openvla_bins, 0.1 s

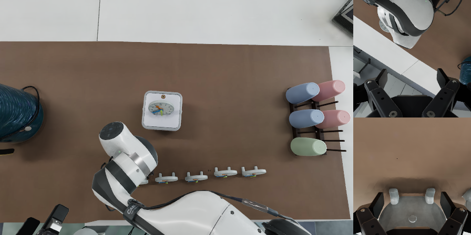R -165 259 722, 4 65 76, 100 -7 1, 87. L -223 167 292, 3 -56 83, -83 44 33, 85. Camera 765, 1 -14 -99

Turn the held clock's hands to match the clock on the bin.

128 123 125 128 128 128 255 128 128 128 128 128 128 248
